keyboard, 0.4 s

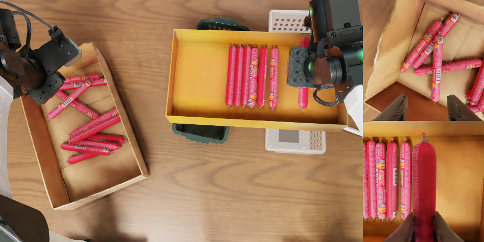R 178 660 243, -4 94 33, 100 6 -6, 16. L -342 701 256, -2 96 27, 68 22 -70, 36. Camera 875, -9 97 22, 100 9 0

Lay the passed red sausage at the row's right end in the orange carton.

R> a2 f1 w1 x5 L> a4 f2 w1 e1 j1 x1
